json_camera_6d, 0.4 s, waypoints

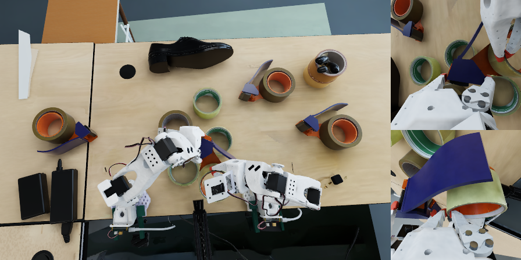R 48 110 548, -69 2 72, 17 98 14, 4. L 15 30 548, 43 -6 90, -8 99 10, 53. Camera 696, 2 -26 -96
{"right": {"position": [0.048, 0.110, 0.548], "rotation": [0.703, -0.217, 0.677, 0.170, 0.976, 0.137], "gripper": 0.004}, "left": {"position": [0.015, 0.030, 0.548], "rotation": [0.902, 0.111, -0.418, -0.077, 0.992, 0.097], "gripper": 0.053}}

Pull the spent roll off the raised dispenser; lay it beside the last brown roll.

{"right": {"position": [0.049, 0.109, 0.527], "rotation": [0.732, -0.153, 0.664, 0.145, 0.987, 0.067], "gripper": 0.000}, "left": {"position": [0.011, 0.027, 0.566], "rotation": [0.894, 0.135, -0.427, -0.100, 0.990, 0.104], "gripper": 0.013}}
